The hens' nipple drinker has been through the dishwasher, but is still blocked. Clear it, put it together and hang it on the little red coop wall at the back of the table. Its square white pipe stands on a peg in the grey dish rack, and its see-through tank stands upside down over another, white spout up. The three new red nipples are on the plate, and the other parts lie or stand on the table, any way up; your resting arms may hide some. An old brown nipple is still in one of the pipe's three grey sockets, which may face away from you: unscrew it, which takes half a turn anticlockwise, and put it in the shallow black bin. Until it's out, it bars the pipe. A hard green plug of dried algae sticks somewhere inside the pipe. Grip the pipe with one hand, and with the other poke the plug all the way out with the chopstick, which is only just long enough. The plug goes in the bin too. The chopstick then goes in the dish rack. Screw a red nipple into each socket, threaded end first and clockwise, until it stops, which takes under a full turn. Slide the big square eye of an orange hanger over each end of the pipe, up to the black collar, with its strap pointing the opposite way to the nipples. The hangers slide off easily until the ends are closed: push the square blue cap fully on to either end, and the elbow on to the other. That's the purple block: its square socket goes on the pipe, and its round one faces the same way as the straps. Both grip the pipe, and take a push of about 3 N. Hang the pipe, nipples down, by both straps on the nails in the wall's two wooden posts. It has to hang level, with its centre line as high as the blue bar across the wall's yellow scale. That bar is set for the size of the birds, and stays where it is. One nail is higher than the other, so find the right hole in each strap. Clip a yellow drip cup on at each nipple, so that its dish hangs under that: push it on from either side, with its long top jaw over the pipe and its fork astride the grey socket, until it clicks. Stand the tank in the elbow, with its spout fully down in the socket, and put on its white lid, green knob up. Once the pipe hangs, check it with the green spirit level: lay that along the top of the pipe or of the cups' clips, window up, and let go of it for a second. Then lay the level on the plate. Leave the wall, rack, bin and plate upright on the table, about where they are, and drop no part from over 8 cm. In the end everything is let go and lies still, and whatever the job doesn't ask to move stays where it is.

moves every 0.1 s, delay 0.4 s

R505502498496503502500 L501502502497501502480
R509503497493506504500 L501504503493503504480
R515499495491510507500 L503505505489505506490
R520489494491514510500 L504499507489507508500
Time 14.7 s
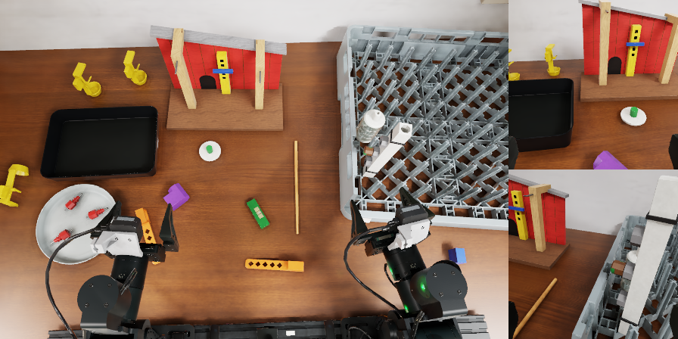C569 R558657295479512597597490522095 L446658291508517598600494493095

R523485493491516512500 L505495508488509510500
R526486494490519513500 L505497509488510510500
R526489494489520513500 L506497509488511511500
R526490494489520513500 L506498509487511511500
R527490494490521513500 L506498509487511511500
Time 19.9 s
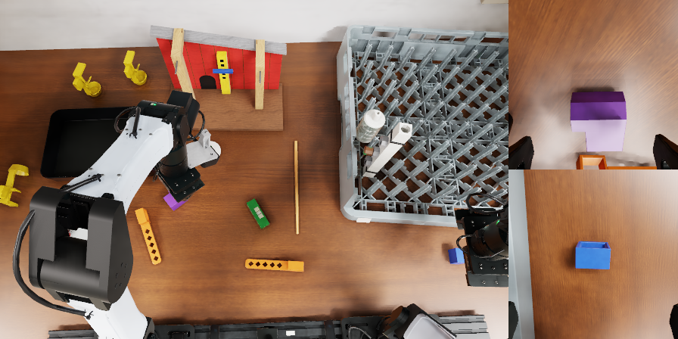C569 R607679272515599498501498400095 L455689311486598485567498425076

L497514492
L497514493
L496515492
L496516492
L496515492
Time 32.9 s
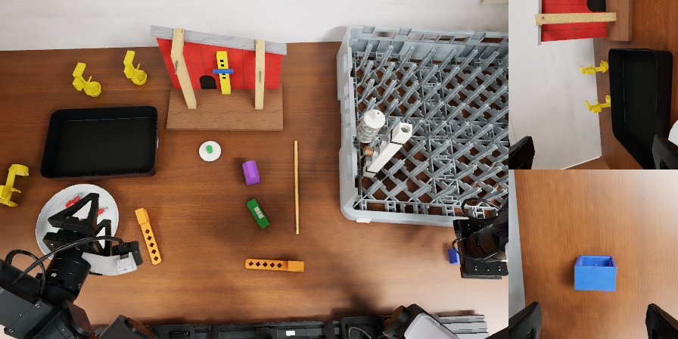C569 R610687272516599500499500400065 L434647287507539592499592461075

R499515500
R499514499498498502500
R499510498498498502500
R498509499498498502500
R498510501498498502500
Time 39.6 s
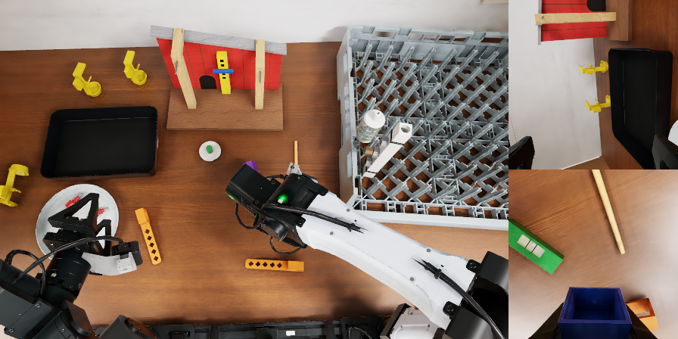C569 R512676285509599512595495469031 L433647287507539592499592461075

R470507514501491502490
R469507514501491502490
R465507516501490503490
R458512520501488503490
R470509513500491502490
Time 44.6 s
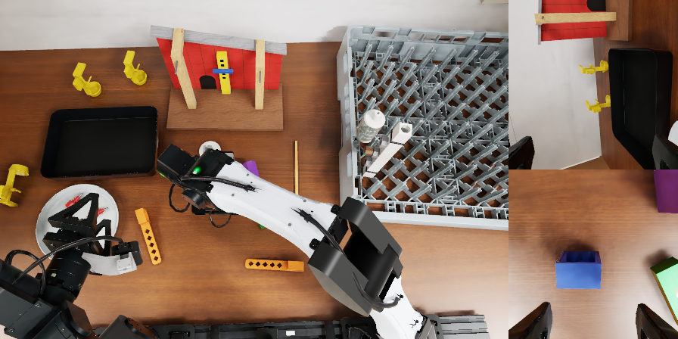C569 R485684300503599514600496504042 L433647287507539592499592461075

R543492515497500503500
R542492516496499503500
R540493516495498503500
R538495516495498503500
R535495513495498503500
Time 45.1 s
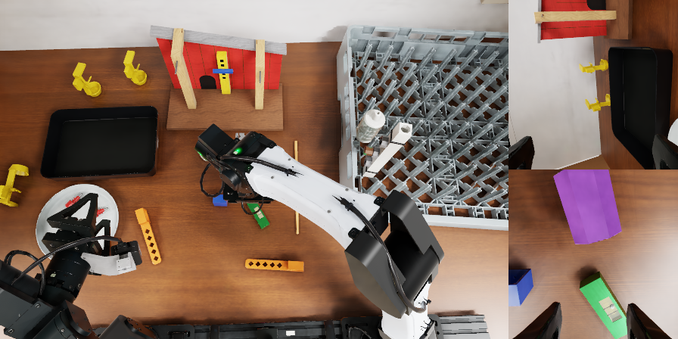C569 R501684305505599510600495502041 L433646287506538592499592461075

R530495510495498503500
R526496507495498503500
R517496503496498503500
R514496503497499502500
R512496502497499502500
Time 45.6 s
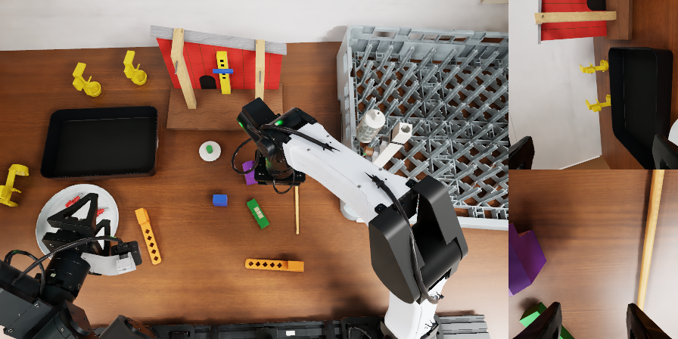C569 R515685314504600505600496501041 L433647287507538592499592462075

R513497504497500502500
R512497505497500502500
R511497505497500502500
R509498506498501502500
R509499506498501502500
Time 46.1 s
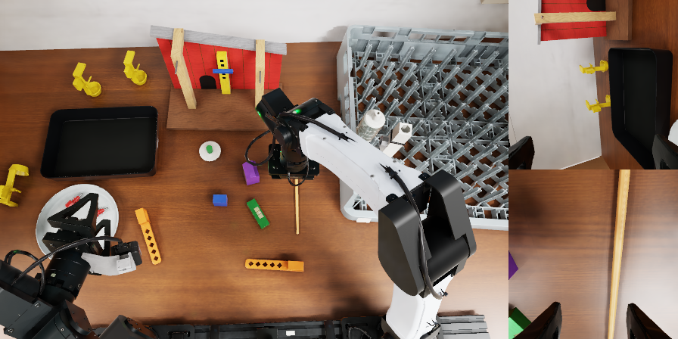C569 R521685316504600501600496503041 L433647287507538592499592462075

R508499505498501502500
R506499503498501502500
R504498502498501502500
R503498501
R503498502
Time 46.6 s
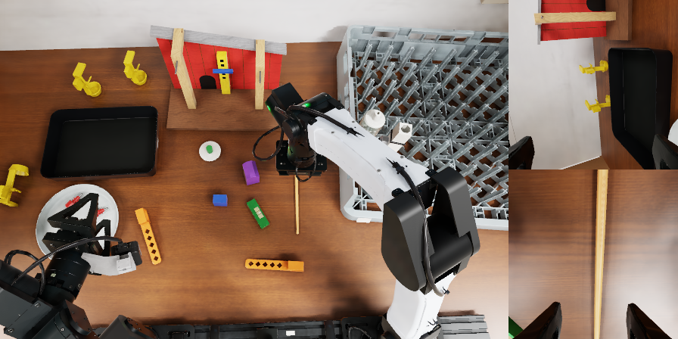C569 R524685318504600500600496502041 L433647287507539592499592461075

R503498502
R502499502
hold
hold
hold
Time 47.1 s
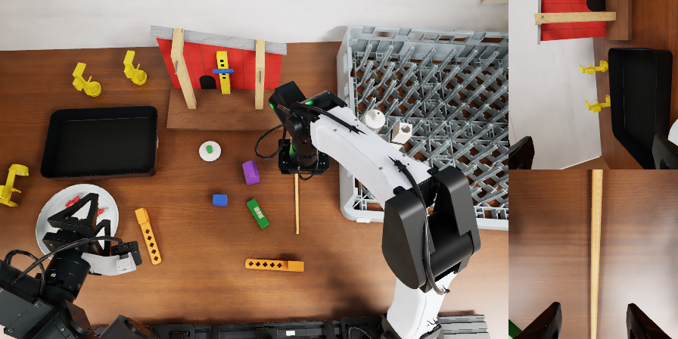C569 R525685318503600499600497502041 L433647287507539592499592461075

hold
hold
R501510500
R502520500
R502520498499499500500
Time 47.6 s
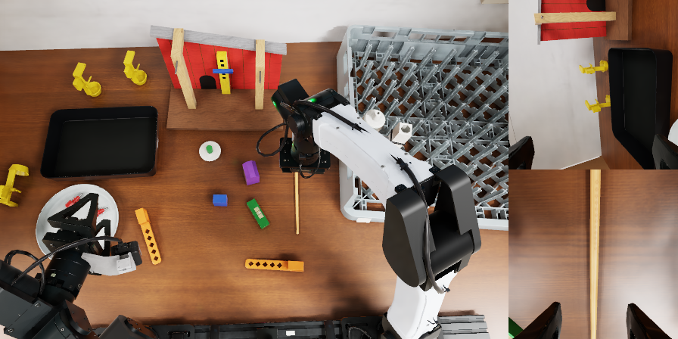C569 R525685318502600498600498502041 L433647287507539592499592461075

R505525492497499499500
R504524493
R504524492
R504522492497500498500
R504517492497500498500
R503515493
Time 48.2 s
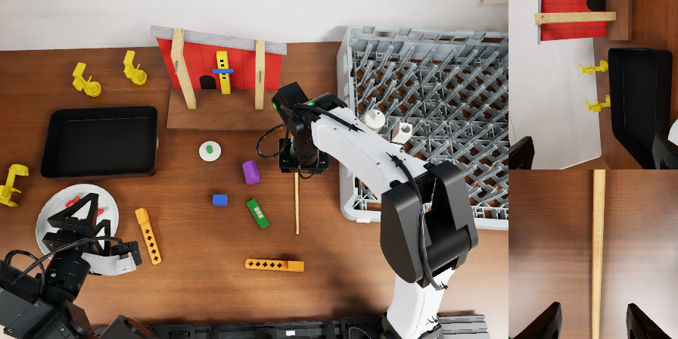C569 R525690320501600501600499502041 L433647287507538592499592461075

R501514493
R501516492
R501517491
R500516491
R500513491
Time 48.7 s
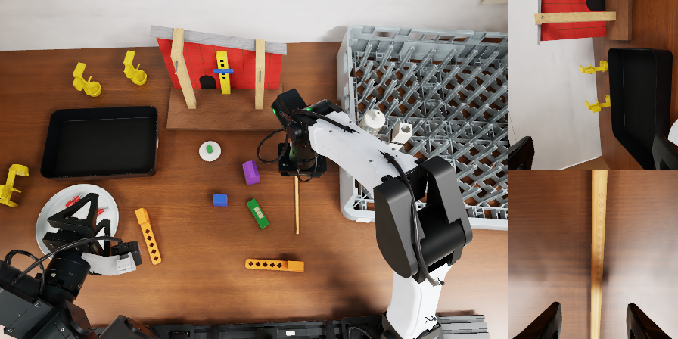C569 R525694320501600500600499502041 L433647287507538592499592461075

R501510492
R501508492
R501508492
R501508492
R501508492
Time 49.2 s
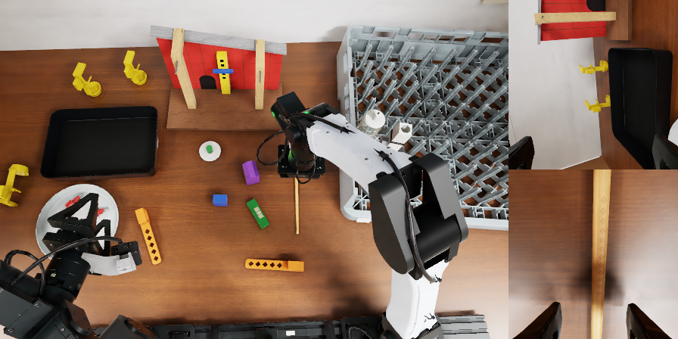C569 R525697320501600499600499502041 L433647287507538592499592461075

R501506493
R501503496
R500501498
R499501498
R499501498
R499501498500499500460
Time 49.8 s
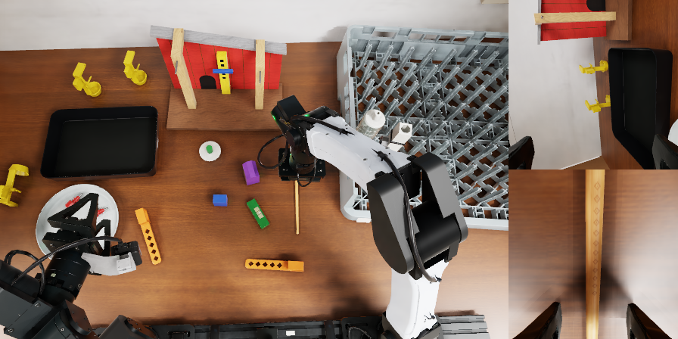C569 R525699319502600498600498502041 L433647287507538592499592461075

R500501498500499500460
R500501497500499500483
R500501497499499500495
R500501497499499500495
R499501497499499500495
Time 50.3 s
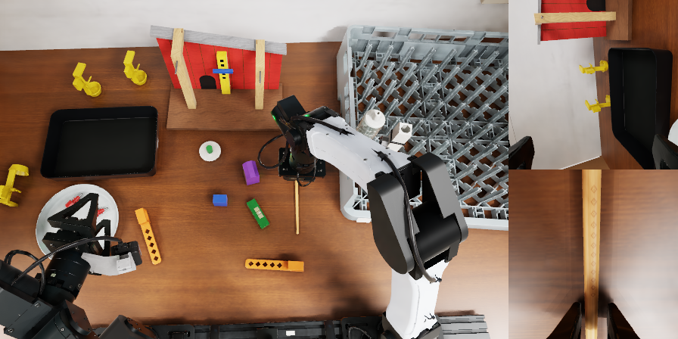C569 R525699319502600499600498501006 L433647287507538592499592461075

R500501497
R500501497
R499501497
R499501497
R500501497
R500501497
R500501497
R500501497
R500491495500498500495
R500481494500496500494
R502475485500491500495
R501470480502486501495
R500471474504479502494
R500475469505475503494
R501481466505472502494
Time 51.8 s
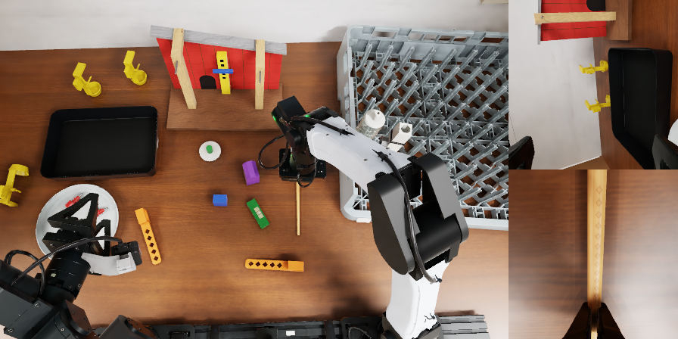C569 R526698316504600496600496503006 L433647287507538592499592461075

R501484466504470502494
R501485466504469502494
R501486469504470503494
R499486480505477503494
R498489485505480503494
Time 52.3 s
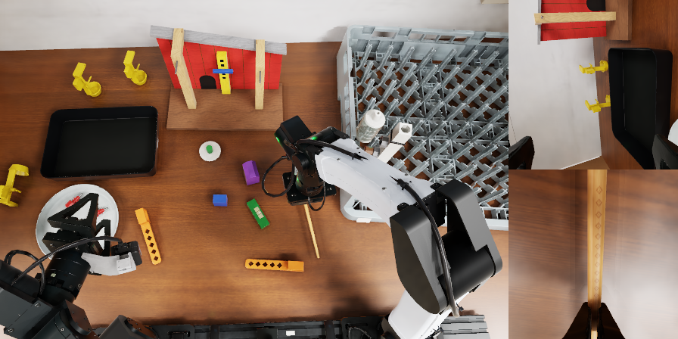C569 R529694301505600496596497529006 L433647287507538592499592461075

R498493487504483503494
R499494488503485502494
R498496494503488502494
R496498498504491503494
R496499500504493503494
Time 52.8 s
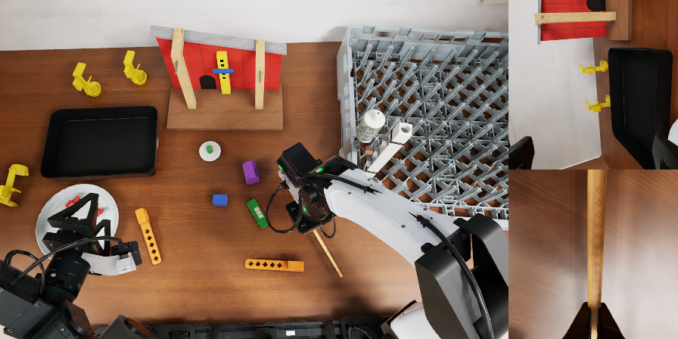C569 R531694289505600497584497553006 L433647287507538592499592461075

R496498500503494503494
R496497502503495503494
R495498503503496503495
R495499503503496502494
R495499503502497502494
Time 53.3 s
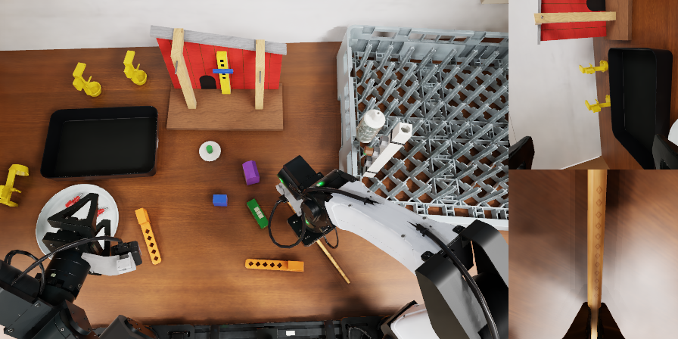C569 R532697286505600497580498560006 L433647287507538592499592461075

R496498502502497501495
R497497501501497501494
R497497501501497501494
R497497501501497501494
R497497501501497501494
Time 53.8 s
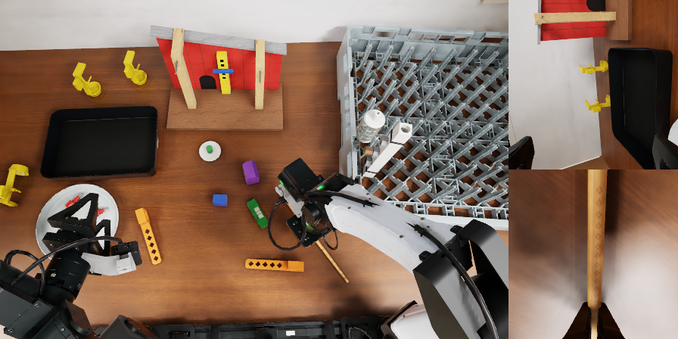C569 R531699286503600499579498561006 L433647287507538592499592461075

R497497501501497501494
R498497501
R498497502
R499497502
R499497502
R499498502
R499498502
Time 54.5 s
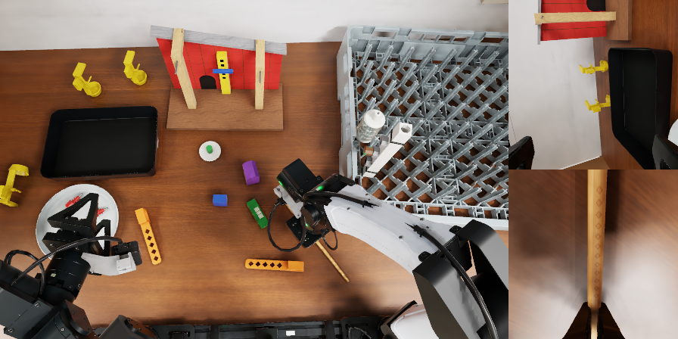C569 R531699286504600500577498563006 L433647287507538592499592461075

R499498502
R499498501
R499498501
R500498502
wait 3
R500499501501501500536 L501499500
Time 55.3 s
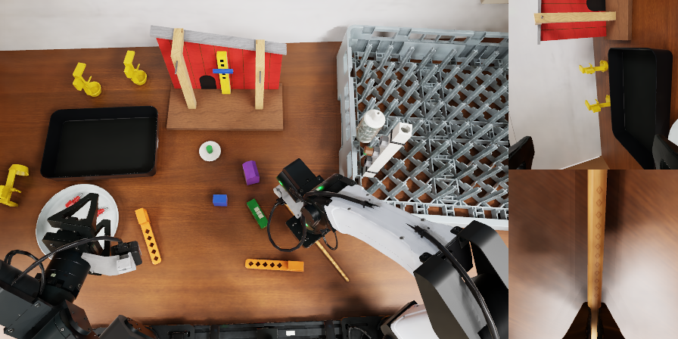C569 R530698286503600500577498564006 L433647287507538592499592461075

R500499501500501500536
R500498501500500500523
R500498501
R500491500
R500484500
R499471503501501501500
R498461506503501501500
